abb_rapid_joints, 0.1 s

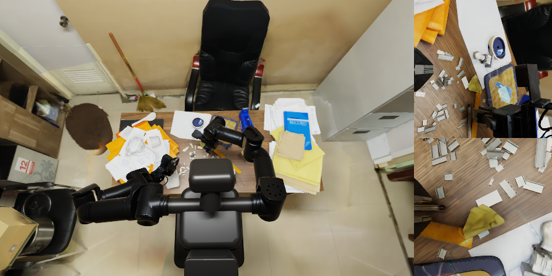R joints -59 -5 87 -62 -83 78 -21, 373 -20 49, -4 -5 -100, 82 -57 0, 18. L joints 21 77 -37 -131 49 5 21, 285 194 142, 64 -45 -62, -58 -82 0, 0. Camera -36 10 1388, 35 0 -94, -2 -100 0
T_ROB_R: MoveAbsJ [-59.4,-4.9,86.9,-62.2,-82.7,77.7,-20.8], vmax, fine, tool0;
T_ROB_R: g_MoveTo 18.0;
T_ROB_L: MoveAbsJ [21.2,77.4,-37.3,-131.0,49.1,5.4,20.6], vmax, fine, tool0;
T_ROB_L: g_MoveTo 0.0;

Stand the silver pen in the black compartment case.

T_ROB_R: MoveAbsJ [-59.1,-4.5,87.6,-61.6,-81.7,76.8,-19.8], vmax, fine, tool0;
T_ROB_R: g_MoveTo 18.5;
